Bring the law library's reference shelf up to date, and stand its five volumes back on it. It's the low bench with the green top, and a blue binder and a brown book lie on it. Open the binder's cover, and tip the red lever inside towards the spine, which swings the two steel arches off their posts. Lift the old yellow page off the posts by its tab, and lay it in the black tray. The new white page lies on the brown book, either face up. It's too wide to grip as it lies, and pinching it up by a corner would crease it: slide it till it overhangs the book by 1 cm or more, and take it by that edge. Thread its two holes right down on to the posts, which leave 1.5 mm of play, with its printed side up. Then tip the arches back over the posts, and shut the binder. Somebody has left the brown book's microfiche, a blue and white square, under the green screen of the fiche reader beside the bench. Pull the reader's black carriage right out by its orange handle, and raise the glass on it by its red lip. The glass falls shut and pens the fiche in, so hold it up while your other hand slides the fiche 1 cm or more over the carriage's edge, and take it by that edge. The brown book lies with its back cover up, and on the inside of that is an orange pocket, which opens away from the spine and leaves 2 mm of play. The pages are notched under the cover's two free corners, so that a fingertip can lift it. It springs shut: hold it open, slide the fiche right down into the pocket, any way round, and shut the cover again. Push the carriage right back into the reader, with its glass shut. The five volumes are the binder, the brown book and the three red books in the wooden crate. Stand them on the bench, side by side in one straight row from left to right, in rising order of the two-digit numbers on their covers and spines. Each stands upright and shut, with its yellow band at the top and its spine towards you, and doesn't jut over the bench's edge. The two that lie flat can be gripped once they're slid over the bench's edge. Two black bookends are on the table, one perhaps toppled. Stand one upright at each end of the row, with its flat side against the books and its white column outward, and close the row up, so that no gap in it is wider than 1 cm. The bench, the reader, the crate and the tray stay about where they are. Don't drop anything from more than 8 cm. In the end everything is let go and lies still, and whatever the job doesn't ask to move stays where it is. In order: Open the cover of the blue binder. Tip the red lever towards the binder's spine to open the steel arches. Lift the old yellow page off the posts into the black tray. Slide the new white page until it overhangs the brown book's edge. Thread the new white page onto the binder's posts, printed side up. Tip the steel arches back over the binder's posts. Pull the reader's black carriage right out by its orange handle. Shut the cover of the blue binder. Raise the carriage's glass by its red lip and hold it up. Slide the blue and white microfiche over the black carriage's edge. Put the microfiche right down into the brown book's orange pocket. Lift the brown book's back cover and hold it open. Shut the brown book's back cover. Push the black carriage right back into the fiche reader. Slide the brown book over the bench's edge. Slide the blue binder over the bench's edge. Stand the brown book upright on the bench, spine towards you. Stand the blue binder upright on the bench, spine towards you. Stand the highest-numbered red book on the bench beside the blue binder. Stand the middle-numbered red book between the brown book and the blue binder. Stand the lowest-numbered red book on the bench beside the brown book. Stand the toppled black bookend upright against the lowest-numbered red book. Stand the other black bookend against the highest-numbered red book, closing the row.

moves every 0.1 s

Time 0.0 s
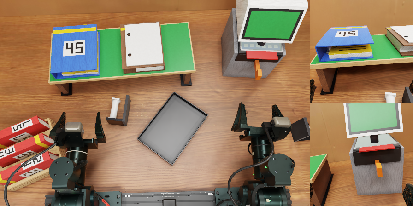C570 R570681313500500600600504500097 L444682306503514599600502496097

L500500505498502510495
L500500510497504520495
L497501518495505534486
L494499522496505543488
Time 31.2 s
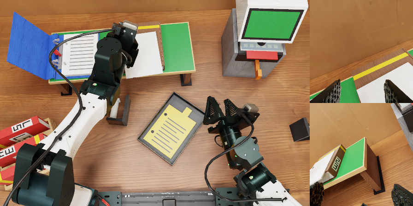C570 R541687320476510597583553515071 L476668365517535592590532471045

R441506516488490541487 L478514455523535537495
R437506516488489543491 L481513453524536537495
R433509516486487544486 L484513451525536537500
R430511515485486545490 L485513449526536536500
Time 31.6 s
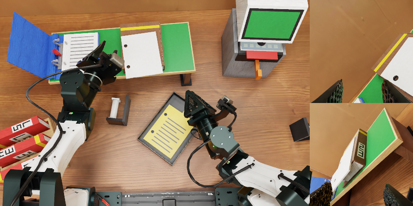C570 R521690326462508592553583515053 L464668351536515592562570465040

R428509516486485545485 L483518449525536534500
R426508516487484544489 L481523450523535533500
R442506522490489534491 L476515455523531532500
R459506527492493525500 L472507460525528531500
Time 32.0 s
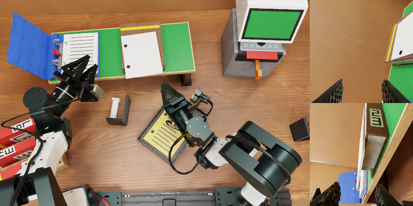C570 R500692333450498586514598510037 L451668339555505584525594479040

R476502521495497515500 L474506466521522526500
R484502514497498508500 L477505471516518522500
R491501507498499504500 L487502481511513515500
R494502505 L493502490508509511500
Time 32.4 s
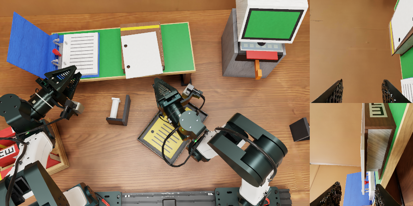C570 R496691336449495586505600508037 L443668332565503576500600496040

R496503503 L498505495503506505500
R496504503 L497507498500503502500
R496504503 L496508499
R496504503 L495508500497500498500
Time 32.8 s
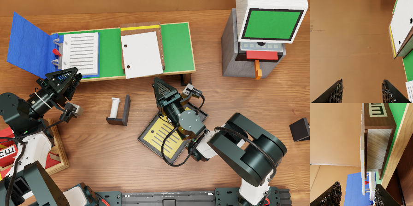C570 R495691337449496586504600507037 L444667331569503573495600500040

R497503502 L494508501497499498500
R498502501 L494508501496499497500
L496507501496499497500
L498505500497500498500
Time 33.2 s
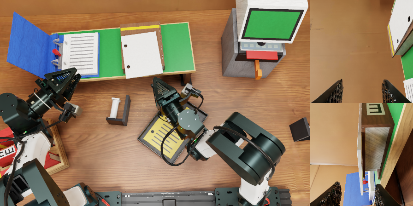C570 R495692337448496585504600507037 L443668331568503573496600499040

L499503500
L499503500
hold
hold
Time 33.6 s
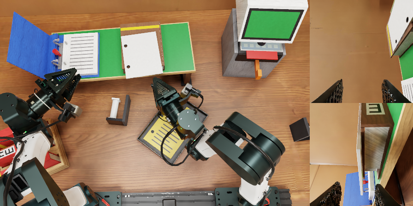C570 R495692337448496585504600507037 L443669331568504573497600498040

hold
hold
R497500505
R494501510
R492500514
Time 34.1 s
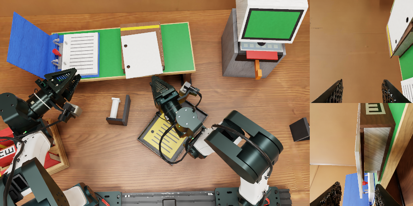C570 R493692339448496585504600507037 L443669331568504573497600497040

R491500515
R491500515
R491500515
R492500513
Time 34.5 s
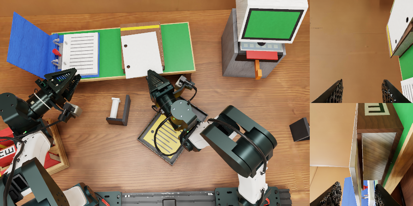C570 R490692345448497585504600507037 L443669331568504573497600497040

R494499511
R496499506
R499500503
hold
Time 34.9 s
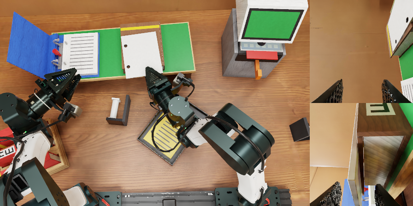C570 R489692347448496585504600507036 L443669331568504573497600497040

hold
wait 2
R500500500500501500464
R500499500500501500464
R500499500500501500488
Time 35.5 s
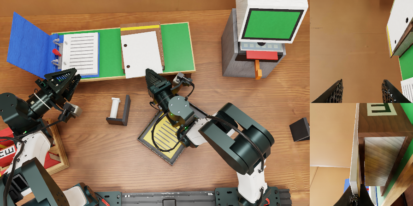C570 R489692347448496585504600507004 L443669331568504573497600497040

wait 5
R505487497502501501497
R509472493504500504497
R507455489508499505497
R504440487513496506497
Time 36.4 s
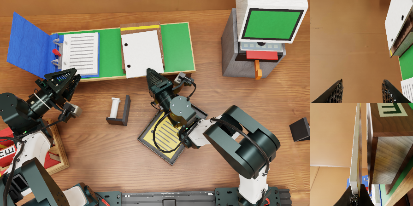C570 R490687346448493585502600509004 L443669331568504573497600497040

R501438486518493499497
R500446485521491489497
R501461486526489476497
R504469487530489467497
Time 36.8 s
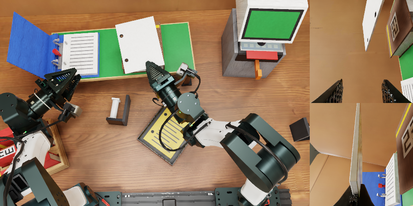C570 R490674344441486580512596526004 L443669331568504573497600497040

R505476487534489462497
R504477485537488461497
R502470486542487462497
R501466486545487463497
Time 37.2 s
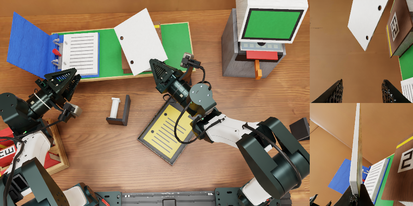C570 R493673344431489571539578549004 L443669331568504573497600497040

R501466486547487464497
R501466486548486465497
R501466486550485467497
R502466486552485469497
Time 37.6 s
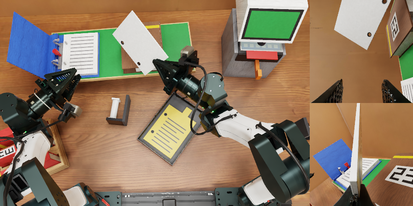C570 R496672343418495558554532578004 L443669331568504573497600497040

R502468485553484471497
R503470485553484472497
R503477487553483474497
R503483489553482475497
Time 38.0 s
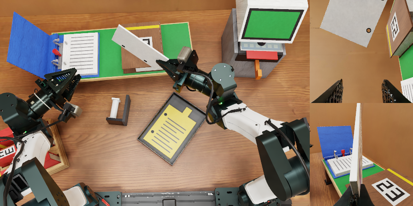C570 R499670343410499544543481588004 L443669331568504573497600497040

R503486489554482477497
R504490489554482479497
R504494489554481481497 L513500497500502500500
R505495489554481483497 L526501495500505500500
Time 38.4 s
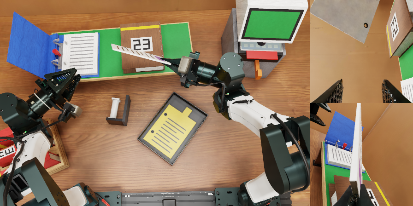C570 R501669343405502532524440576004 L443669331568504573497600497040

R506496490554481485497 L535501494500508500500
R507496490555481487497 L539499494501509500500
R507497492553482490497 L537497498501510500500
R507498493552483493497 L536496502501510500500
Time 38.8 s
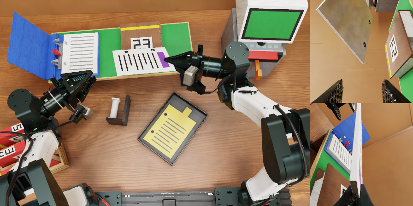C570 R504670343402504518503409541004 L453670330576504564497600497040

R507499495545486495497 L536496501501510500500
R506500496539488497497 L536496500501511500500
R505498497530491498497 L526494501502508501500
R503497497522493499497 L516493503502504501500
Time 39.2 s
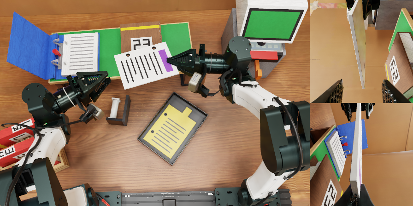C570 R506671344400504509496400506004 L464671329584505554497600496040

R502495497515495500497 L508493503
R501495498509497500497 L506494503
R501495499506497500497 L505494503
R501495499505498500497 L504494503
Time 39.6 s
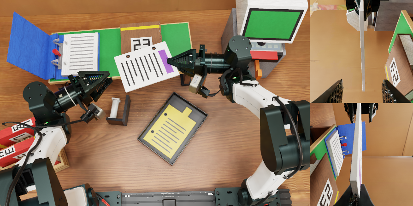C570 R506671344400504507496400497004 L465671329584505553497600496040

R501494499505498500497 L504494503
R502496499503498500497 L504494503
R501497499 L503495502
R501498499 L501496501
